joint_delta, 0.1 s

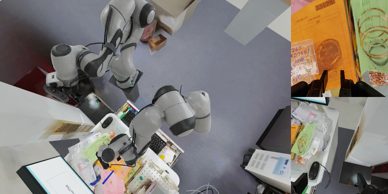R joints -4 -65 -6 -162 -3 127 -10, 349 -358 396, 48 -2 -88, 3 -100 4, 88. L joints -62 27 28 -121 -20 150 2, 509 -28 82, 11 -5 -99, -39 -92 0, 27. Camera 270 86 1169, -21 -13 -97, -53 85 0

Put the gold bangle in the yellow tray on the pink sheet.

L463435535440558521464499
